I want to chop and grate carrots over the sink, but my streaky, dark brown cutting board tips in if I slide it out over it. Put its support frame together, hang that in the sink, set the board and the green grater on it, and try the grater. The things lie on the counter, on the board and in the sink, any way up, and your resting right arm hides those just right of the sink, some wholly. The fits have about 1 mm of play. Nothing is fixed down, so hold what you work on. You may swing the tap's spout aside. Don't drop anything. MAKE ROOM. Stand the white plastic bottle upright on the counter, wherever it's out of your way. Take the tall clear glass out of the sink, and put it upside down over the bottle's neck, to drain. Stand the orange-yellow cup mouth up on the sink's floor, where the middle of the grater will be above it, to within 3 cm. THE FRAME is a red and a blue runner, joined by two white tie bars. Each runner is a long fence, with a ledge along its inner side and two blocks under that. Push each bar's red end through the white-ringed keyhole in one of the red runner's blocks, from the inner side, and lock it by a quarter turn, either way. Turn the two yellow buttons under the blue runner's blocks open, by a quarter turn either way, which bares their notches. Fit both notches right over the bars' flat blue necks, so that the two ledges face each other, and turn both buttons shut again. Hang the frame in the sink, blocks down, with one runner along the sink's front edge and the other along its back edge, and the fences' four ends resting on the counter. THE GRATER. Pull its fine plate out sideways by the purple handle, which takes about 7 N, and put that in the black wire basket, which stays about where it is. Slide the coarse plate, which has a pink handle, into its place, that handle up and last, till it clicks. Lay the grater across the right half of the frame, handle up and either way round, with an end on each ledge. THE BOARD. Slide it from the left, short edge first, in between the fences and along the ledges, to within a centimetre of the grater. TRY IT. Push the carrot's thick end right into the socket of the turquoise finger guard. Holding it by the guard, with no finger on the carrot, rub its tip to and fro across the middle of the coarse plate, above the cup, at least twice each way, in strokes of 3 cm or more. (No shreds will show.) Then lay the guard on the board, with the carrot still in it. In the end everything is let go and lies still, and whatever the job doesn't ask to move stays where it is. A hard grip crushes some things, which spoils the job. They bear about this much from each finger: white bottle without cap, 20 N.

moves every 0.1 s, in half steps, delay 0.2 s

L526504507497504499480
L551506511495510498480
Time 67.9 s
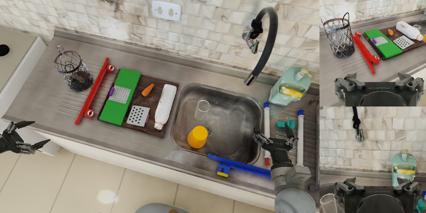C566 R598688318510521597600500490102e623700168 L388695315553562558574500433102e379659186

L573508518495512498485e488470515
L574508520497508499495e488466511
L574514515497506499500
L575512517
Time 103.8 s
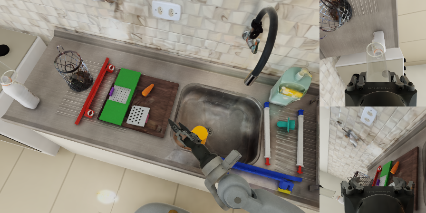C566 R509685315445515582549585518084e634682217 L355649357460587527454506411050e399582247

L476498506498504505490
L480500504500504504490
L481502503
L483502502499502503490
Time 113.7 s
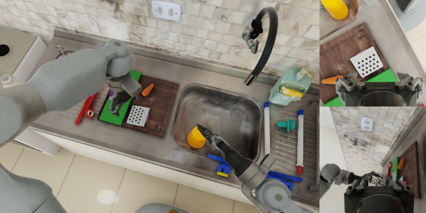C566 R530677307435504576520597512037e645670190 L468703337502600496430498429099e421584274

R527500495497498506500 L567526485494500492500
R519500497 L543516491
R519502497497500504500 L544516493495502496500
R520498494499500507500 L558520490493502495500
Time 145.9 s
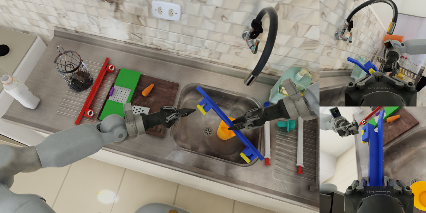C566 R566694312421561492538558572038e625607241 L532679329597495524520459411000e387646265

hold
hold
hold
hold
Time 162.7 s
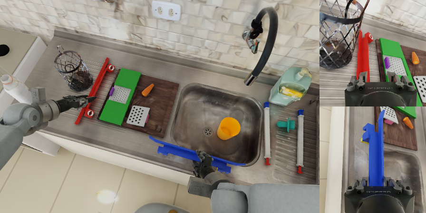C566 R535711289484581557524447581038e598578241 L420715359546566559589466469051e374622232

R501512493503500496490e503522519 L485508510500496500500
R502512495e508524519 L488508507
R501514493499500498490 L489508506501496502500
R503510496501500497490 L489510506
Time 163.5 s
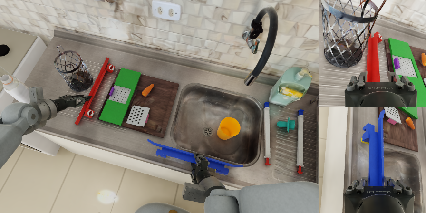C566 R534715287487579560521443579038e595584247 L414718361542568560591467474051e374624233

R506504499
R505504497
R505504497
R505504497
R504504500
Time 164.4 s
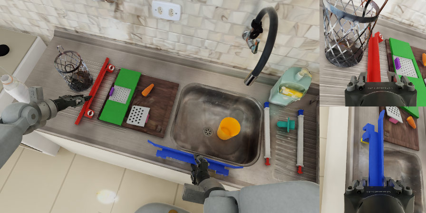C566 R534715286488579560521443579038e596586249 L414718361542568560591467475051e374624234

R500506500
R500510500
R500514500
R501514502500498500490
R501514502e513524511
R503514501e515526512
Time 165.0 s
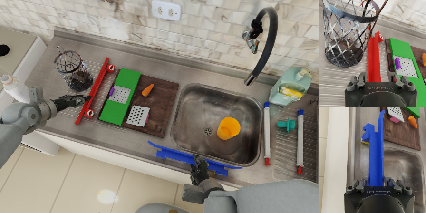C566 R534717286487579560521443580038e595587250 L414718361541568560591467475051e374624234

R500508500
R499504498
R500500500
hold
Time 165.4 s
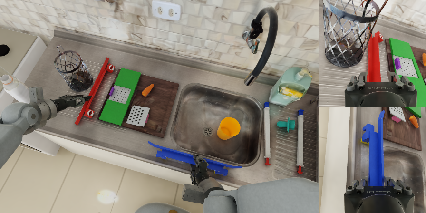C566 R534719287487579560521443579038e597590252 L414718361541568560591467475051e374624234

R500498500
R502496499
hold
hold
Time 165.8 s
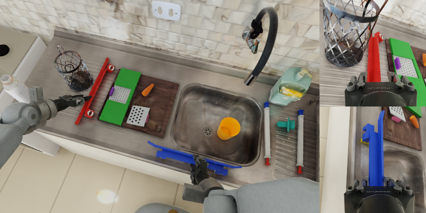C566 R534719287487579560521443580038e597590252 L414718361541568560591467475051e374624234

R500498500502500499514
R500498500502500499514
R499498498500500500513
R499500498500500500505
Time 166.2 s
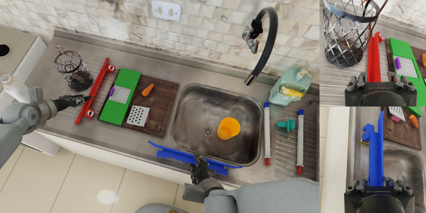C566 R534719287488579560521443579039e597590251 L414718361541568560591467475051e374624234

hold
hold
hold
hold
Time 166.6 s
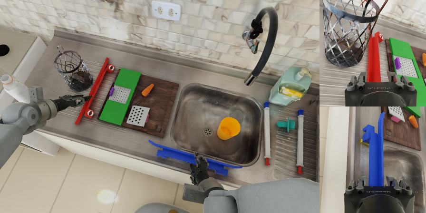C566 R534719287487579560521443579052e597590251 L414718361541568560591467475051e374624234

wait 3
L505516509
L507528514
L509530513
L504522512
L503518510
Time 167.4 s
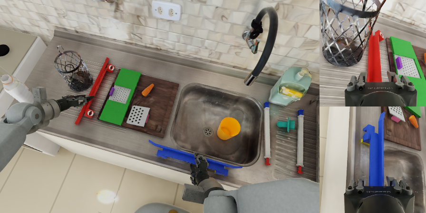C566 R534719287488579560521443579052e597590251 L415722363542568560591467475051e374627236

L505514509
L502512508
L504510507
L501508506
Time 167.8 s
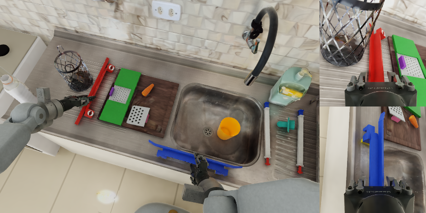C566 R534719287487579560521443579052e597590251 L416725365542568560591467475051e374630238

L503508505
L503506505
L502504504
hold
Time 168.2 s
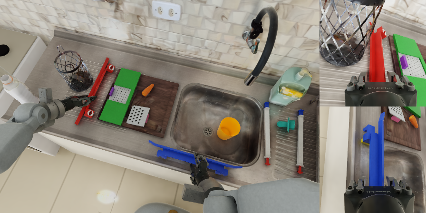C566 R534719287487579560521443579052e597590251 L416728366542568560591467475051e374632239

hold
hold
hold
L501498502500500500460
L500498500500500500460
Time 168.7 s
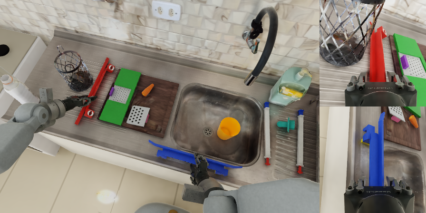C566 R534719287487579560521443579052e597590251 L416728366541568560591467475051e374632239

L500500500500500500460
L500500500500500500462
L500500500500500500462
L500500500500500500462
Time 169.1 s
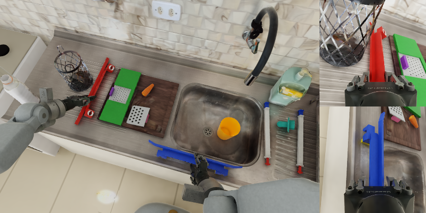C566 R534719287487579560521443579052e597590251 L417728366541568560591467475038e374632239

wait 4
L508474498
L515448494501502502490
L534430491507512510490
L547432491510520515490
L545452490508518511490
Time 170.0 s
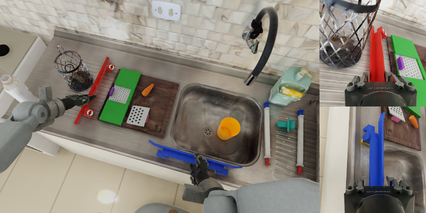C566 R534719287487579560521443579052e597590251 L418723365541569560591469473039e374630237

L543460491510518515490
L544466488513524520490
L557458488515528519490
L555462489515528519490e502482499
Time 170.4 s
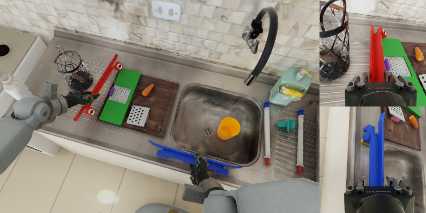C566 R534719287487579560521443579052e597590251 L426714363540570559590483459039e374627235

R502494495 L555462489515528519490e503482501
R502486490 L553464488515528519490
R504472486 L552464486516528521490
R504462482 L552466486516528521490
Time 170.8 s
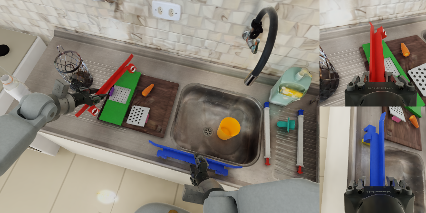C566 R534718286487579560521443580052e597589251 L436707361541570558581501441039e374625235

R499450503504496503500 L554466487515528519490
R496440527506494506500 L553468488515528519490
R497438547508496507500 L554470487515528519490e503496510
R495440555508496507500e506456447 L554470487515528519490e503496510
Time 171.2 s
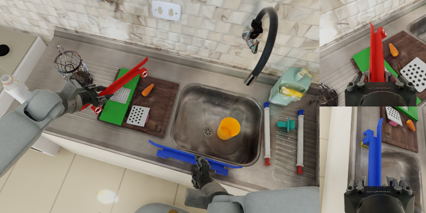C566 R534712284486579560520443580052e600585246 L444701360541571557568517429039e374625235

R493448560508496507500e495458457 L554472487517528520490
R496450570510498506500 L554472487517526520490
R493458569508498507500 L557476484515528519490
R493458572509498509500 L558472485515528519490
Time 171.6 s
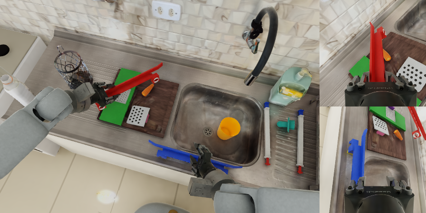C566 R532702293479575562520441578052e603578236 L454695358542571557549536421039e375625237

R493462572511498508500 L559472487517526520490
R494464571510500506500e499498498 L562472485517526520490e507582530
R492468570508500507500e500504504 L564470484515526519490
R491468573508498507500 L566464488517526518490
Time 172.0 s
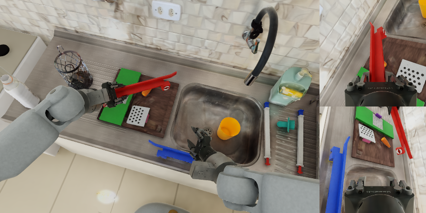C566 R529693307472569567521437574052e605578234 L466691355541571557524552418039e375636242

R491472573509498509500 L569460489519526519490e534590552
R491474573509500509500 L567466485517526520490e538568555
R498488544505502504500 L547478486509516509490
R497490538504500503500e509520513 L538478491509514509490
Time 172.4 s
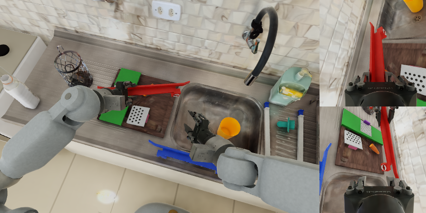C566 R526688321467563570524434571052e605579236 L479685353540571558499563423039e380653251

R493490538504500503500e513524516 L537480492509514513490
R495488541503502505500 L544478488509516513490
R496492527 L530484493506510508490
R497492524504500503500 L524486494506508506490
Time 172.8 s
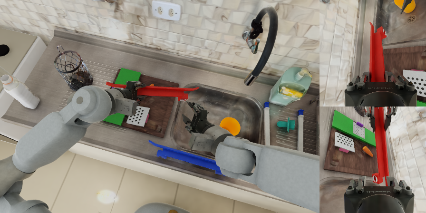C566 R525686328466561572525432569052e606582239 L486682351539571558488567427039e385658258

R496494522 L520488496506508506490
R498496522 L522488495506508506490
R499496519501500502500e511516508 L518492495505506504490
R497494515e513518507 L515492494505506504490
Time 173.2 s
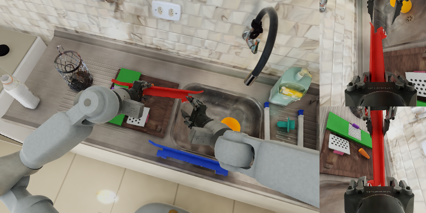C566 R524685333465559573527432568052e606584240 L491679350539571559479569431039e388659263

R501496515 L513492495503506505490
R499494516503500501500 L516490496502504504490
R499496516 L515490499504504503490e503486510
R500500509 L509494500e497482504
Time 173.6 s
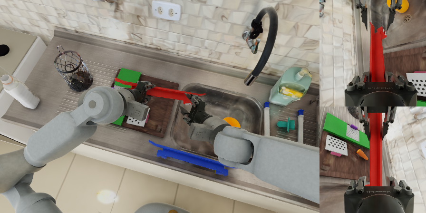C566 R523684336464558573527432568052e607586242 L494678348538571559473569433039e390660266

R501498506 L500496500
L498496501
Re507506501 L498496501
Re509506500 L500496500
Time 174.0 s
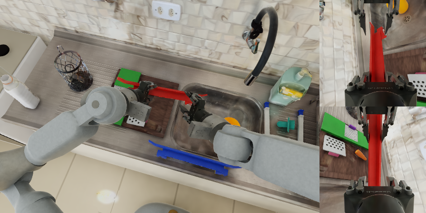C566 R523684337464558573527431567052e607587242 L496678348539571559472570434039e390658267

hold
hold
hold
hold
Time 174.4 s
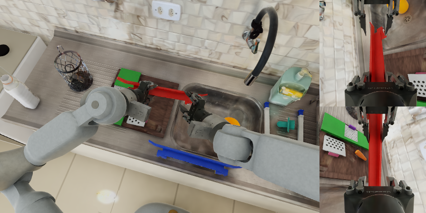C566 R522684337464558573527431567052e608587243 L496677348539571559472570435039e390658267

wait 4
R495514512
R490524523
R488526524
R494514514
R496510514e505520513
R494512514e505524513
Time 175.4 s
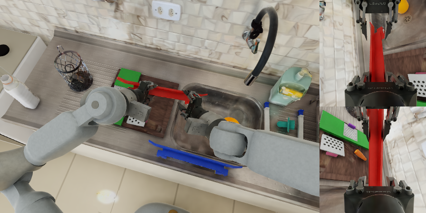C566 R521687341464558573527431567052e606590246 L496677348539571559472570435039e390658267

R493514513
R495510512
R492508511
R492508511
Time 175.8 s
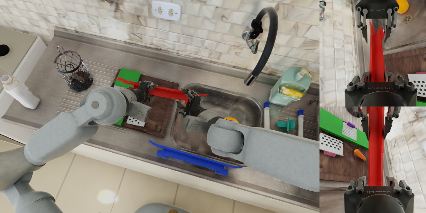C566 R520689344464558573527431567052e606594249 L496677348539571559472570435039e390658267

R492510511
R495506507e506516506
R498504501e508512503
hold
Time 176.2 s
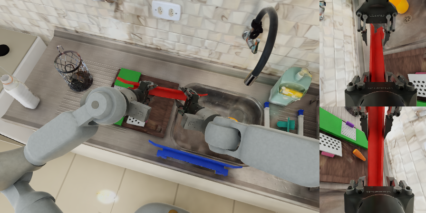C566 R519691346464557574527431567052e605595251 L496677348539571559472570435039e390658267

hold
hold
R499500498498500501460
R499500498498500501460
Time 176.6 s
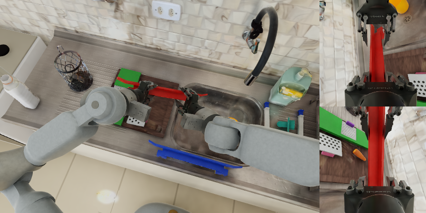C566 R519691346464558573527431567052e605597251 L496677348539571559472570435039e390658267

R498498501501500502460
R498498501501500502463
R500498500500500500463
R500500500500500500463
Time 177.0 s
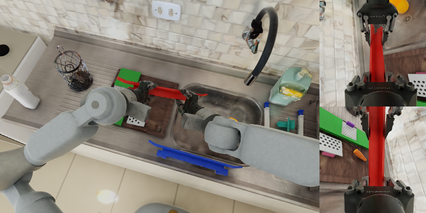C566 R519691346464558573527432568038e606597251 L496677348539571559472570435039e390658267

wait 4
L500500500500500500516
L500500500500500500516
L500500500500500500515
L500500500500500500505
hold
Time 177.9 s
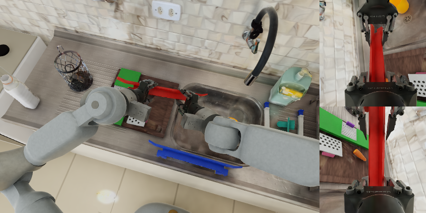C566 R519691346464558573528432568038e606597251 L496677348539571559472570435048e390658267

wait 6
R506514520500498500490 L490480485
R513528538502496499490 L480462470
R525528530505486497490 L492442463505512497500
R523518508509476495490e537526489 L512442458509524495500
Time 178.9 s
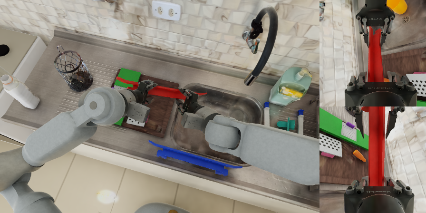C566 R519692348462557573527431568038e606598251 L494675346539571559472570434053e389657265

R523510501505482497490e539524488 L510458472507520496500
R519508490505480497490 L521472480507522496500
R513498482511472494490 L537476480508530494500e487488484
R525502478511470494490 L540472481510532493500e490488485
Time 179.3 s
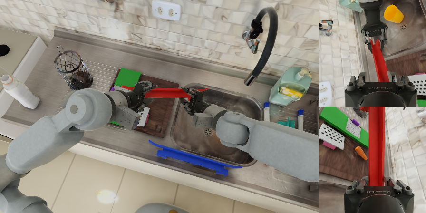C566 R523696350455555570517428567038e610602251 L496666339547568556466573441053e385653261

R522500477511468494490e536508474 L536472483510532493500
R525500478511470494490e535510477 L539476479511532492500
R524498481512470496490 L534482480511532492500
R523502479511468494490 L524506469511532490500
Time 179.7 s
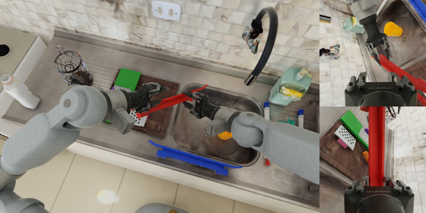C566 R525695346439551561496421562038e616602246 L506659333565561546456579457053e383651258

R525502482511470494490 L515524465512530489500
R523500483511472494490 L505550461513528491500e463446429
R523500483512472496490 L504562460513528491500
R519500492508482498490 L498552471506518494500
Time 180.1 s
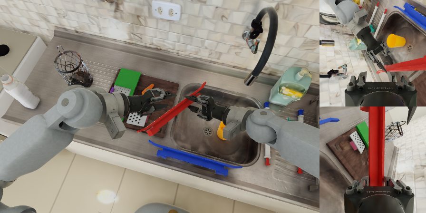C566 R528695341427548549480417552038e621603243 L511660326579551535455586476053e379647251

R519502492507482496490 L507554478504520495500
R515498481511472494490 L516562483510528493500
R517498493507484496490e516520496 L509548491504518495500
R514500501504492500490e516522496 L513538502502516499500
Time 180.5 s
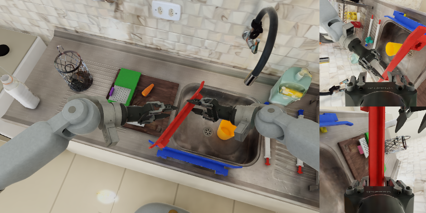C566 R530695339421548539470415543038e622605243 L513668320586545526457589489053e375639243

R504498495504490500490 L522532504504520498500
R505498497504490498490 L523534508501518497500
R505496502504494498490 L512522510502512499500
R504498503e510514497 L512516510502510499500
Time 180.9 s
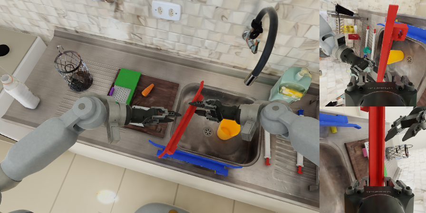C566 R532695336418548531464414536038e625608242 L517678318590542512458591500053e379651249

R500498500503496501490e510516497 L514514509501510502500
R502498499 L515514508498508501500
L513510507500506500500
R501498502 L509512504500506500500
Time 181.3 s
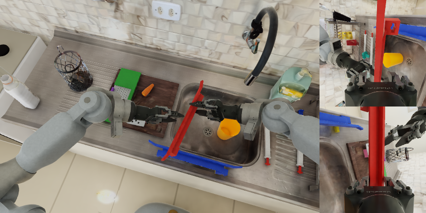C566 R532695336417548529462414533038e626610242 L520682319590542506457590504053e383660254

R501498502500498500490 L507510505500506500500
L507510505500506500500
R501498502502498499490e508512498 L509510504501506502500
Re510514497 L506508503e507498512
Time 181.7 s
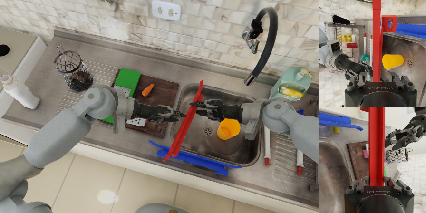C566 R533694336417547529462413532038e626610242 L522684319591542501458590506053e386664257

L504504503e501492506
L499502503
hold
hold
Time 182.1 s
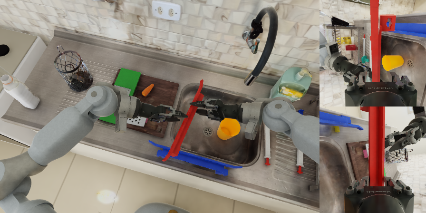C566 R532694336417547529462413532038e627611241 L523685320590543499457590508053e387664259

hold
hold
hold
hold
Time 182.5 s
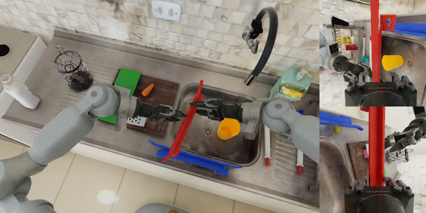C566 R532694336417547528461413531038e627612241 L523685320590543500457590507053e387664259

L514506501500500500491
L528512501500500500491
L533512498500502500493
L518506500
L514504501
